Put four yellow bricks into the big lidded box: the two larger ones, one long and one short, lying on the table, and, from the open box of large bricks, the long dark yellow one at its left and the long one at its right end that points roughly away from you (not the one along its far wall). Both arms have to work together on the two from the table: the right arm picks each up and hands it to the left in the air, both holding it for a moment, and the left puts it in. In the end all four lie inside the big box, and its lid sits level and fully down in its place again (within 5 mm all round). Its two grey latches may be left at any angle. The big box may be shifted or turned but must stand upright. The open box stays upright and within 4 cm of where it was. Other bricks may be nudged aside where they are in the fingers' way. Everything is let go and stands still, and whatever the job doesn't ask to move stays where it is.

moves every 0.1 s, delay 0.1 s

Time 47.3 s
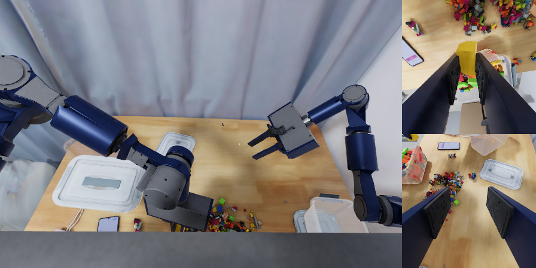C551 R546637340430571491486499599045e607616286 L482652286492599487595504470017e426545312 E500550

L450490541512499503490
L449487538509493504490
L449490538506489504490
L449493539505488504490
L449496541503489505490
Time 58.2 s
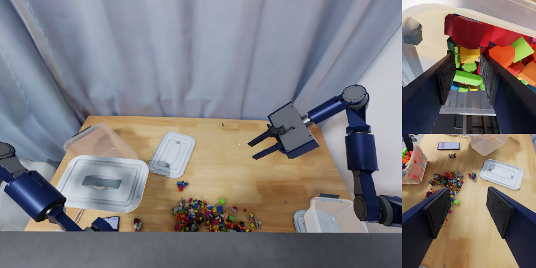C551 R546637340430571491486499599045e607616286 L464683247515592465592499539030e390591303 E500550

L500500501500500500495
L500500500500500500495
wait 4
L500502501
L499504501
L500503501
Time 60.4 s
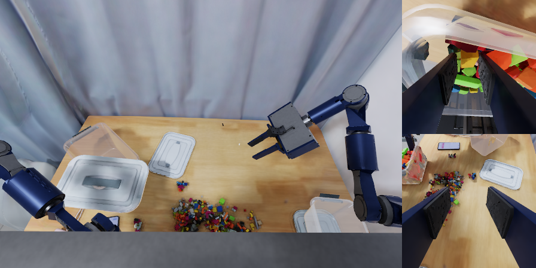C551 R546637340430571491486499599045e607616286 L463683249515593465592499539025e389589303 E500550

hold
L500502500
L500504500
L500504499
L500504499
L500500500
L500500500
hold
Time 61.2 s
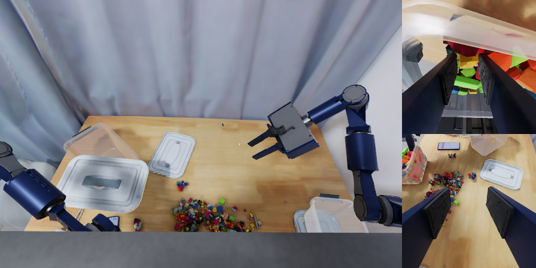C551 R546637340430571491486499599045e607616286 L464684249516592465592499539025e389590303 E500550

hold
L499501500500500500485
L499501500500500500485
L499501500500500500490
L500500500500500500490
L500500500500500501490
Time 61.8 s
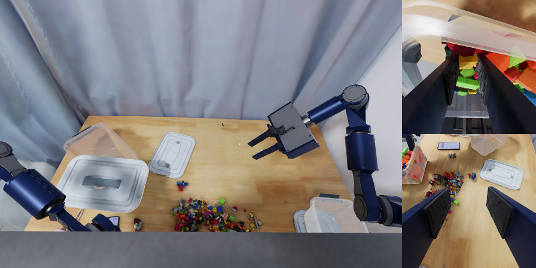C551 R546637340430571491486499599045e607616286 L464684249516592465592498538021e389590303 E500550

hold
hold
hold
hold
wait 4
L500494498
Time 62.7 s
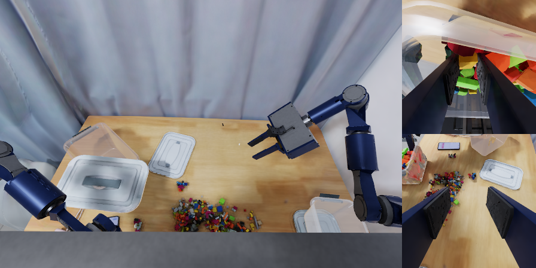C551 R546637340430571491486499599045e607616286 L464684249516592465592499538020e389589303 E500550

L501487496
L500481497
L500477500
L499473504
L498469507
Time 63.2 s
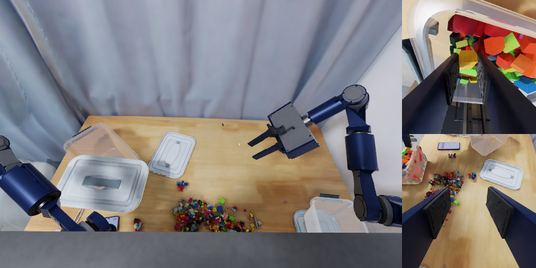C551 R546637340430571491486499599045e607616286 L463674248515592465592500539020e390585305 E500550

L498481505
L499495502
hold
hold
L497485509
L493470518
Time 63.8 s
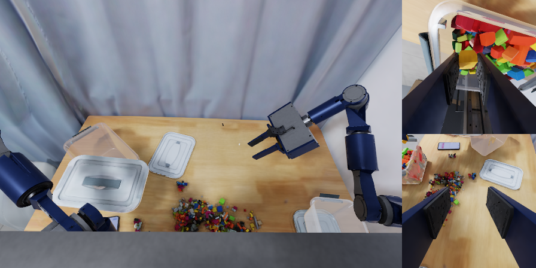C551 R546637340430571491486499599045e607616286 L462667250515592465592500538020e387576307 E500550

L487463532501501500490
L482461541502502500490
L477474550503505502490
L473488556504508503490
L471491556505508503490
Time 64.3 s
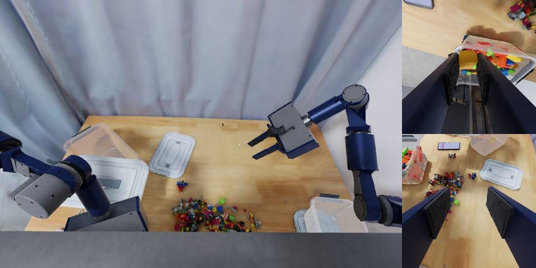C551 R546637340430571491486499599045e607616286 L452652272510594467596500529020e378558307 E500550

L471488554505507503490
L470489554505507502490
L470490555504508502490
L469494555504508502490
L469498554505507502490
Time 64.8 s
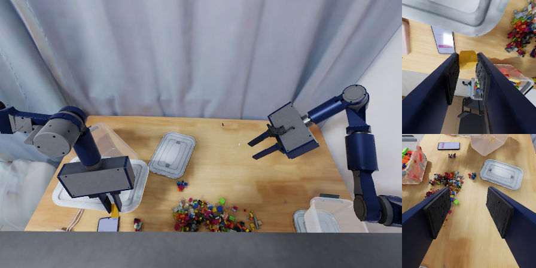C551 R546637340430571491486499599045e607616286 L437647302502597475599502514020e371550304 E500550

L468501554505507502490
L468501554505508502490
L467501554506508501490e498494499
L467501554506508501490e499495499
L467500554506507502490
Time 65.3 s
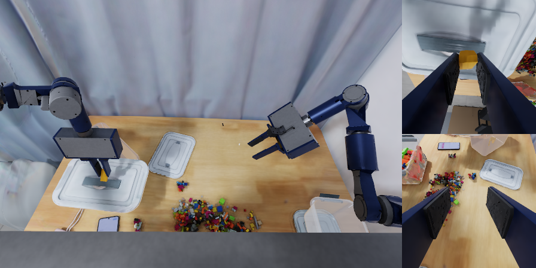C551 R546637340430571491486499599045e607616286 L420648331496599485600504499020e369548302 E500550

L467501553507508502490
L466503552507509502490
L466505552507508502490
L470518544506507502490
L473530536505506502490
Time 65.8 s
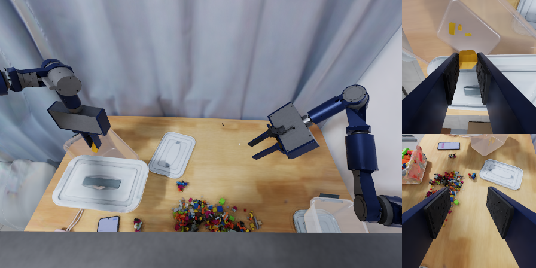C551 R546637340430571491486499599045e607616286 L402651359491600499598509485020e371552303 E500550

L483543518503503501490
L491551506
L494555500
L495555499
L496551499
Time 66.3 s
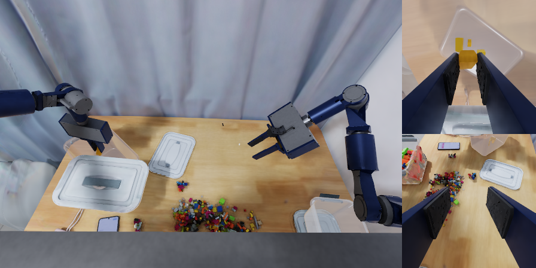C551 R546637340430571491486499599045e607616286 L396673364491600502598510482020e375564305 E500550

L496547499
L497540499
L498535499
L500520499
L501506498
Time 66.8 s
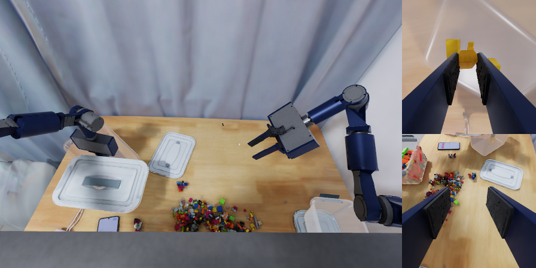C551 R546637340430571491486499599045e607616286 L394694364490600502598510482020e382577306 E500550

hold
hold
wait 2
L500500500500500500515
L500500500500500500515
L500500500500501500507
